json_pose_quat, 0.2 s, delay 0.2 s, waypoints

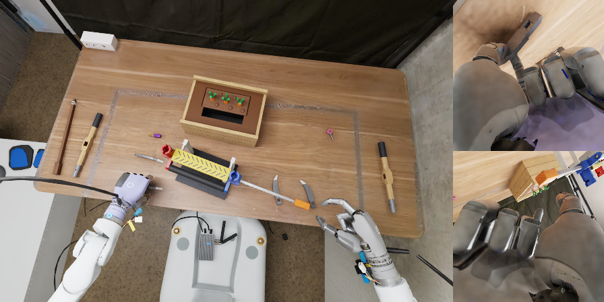R 371 -311 207, 30 81 -50, -94 34 -2, 30, tips -63 -140 230, -59 -179 231, -30 -142 132, -10 -145 128, 10 -152 121. L 411 246 17, 9 12 -99, 99 9 10, 6, tips -49 165 210, -50 180 213, -24 158 120, -4 160 116, 15 166 107. Camera 337 -46 882, 26 2 -96, 8 -100 0
{"right": {"position": [0.371, -0.311, 0.207], "rotation": [0.414, -0.501, 0.707, 0.280], "gripper": 0.030, "thumb": [-0.063, -0.140, 0.230], "index": [-0.059, -0.179, 0.231], "middle": [-0.030, -0.142, 0.132], "ring": [-0.010, -0.145, 0.128], "little": [0.010, -0.152, 0.121]}, "left": {"position": [0.411, 0.246, 0.017], "rotation": [0.006, -0.672, -0.737, -0.074], "gripper": 0.006, "thumb": [-0.049, 0.165, 0.210], "index": [-0.050, 0.180, 0.213], "middle": [-0.024, 0.158, 0.120], "ring": [-0.004, 0.160, 0.116], "little": [0.015, 0.166, 0.107]}}

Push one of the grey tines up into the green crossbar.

{"right": {"rotation": [0.415, -0.500, 0.706, 0.282], "gripper": 0.032, "index": [-0.059, -0.178, 0.230], "ring": [-0.009, -0.145, 0.128]}, "left": {"position": [0.412, 0.246, 0.051], "rotation": [0.006, -0.672, -0.737, -0.072], "gripper": 0.000}}
